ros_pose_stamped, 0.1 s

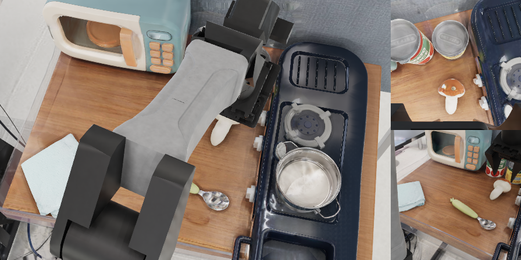R 361 -91 90, 37 -8 -93, -27 -96 -3, 48. Camera -26 -103 822, 44 7 -90, 17 -99 0
pose: {position: {x: 0.3611, y: -0.0908, z: 0.0899}, orientation: {x: 0.972, y: -0.136, z: 0.190, w: 0.013}}
gripper: {position: 0.0484}

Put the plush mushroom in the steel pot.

pose: {position: {x: 0.3639, y: -0.0842, z: 0.0859}, orientation: {x: 0.967, y: -0.155, z: 0.202, w: 0.030}}
gripper: {position: 0.0480}
